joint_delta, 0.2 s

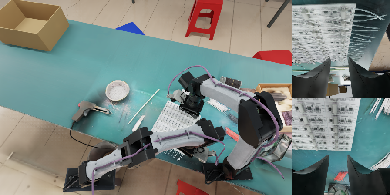R joints 25 106 72 -59 0 -34, 270 -207 44, -4 -2 -100, 86 -51 -3, 34. L joints -78 142 127 -86 -8 44, 137 -77 46, 9 22 -97, -85 53 4, 33. Camera -48 47 815, 49 0 -87, -3 -100 -2

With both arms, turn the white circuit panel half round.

R504487500504498508501 L501494495508498486501
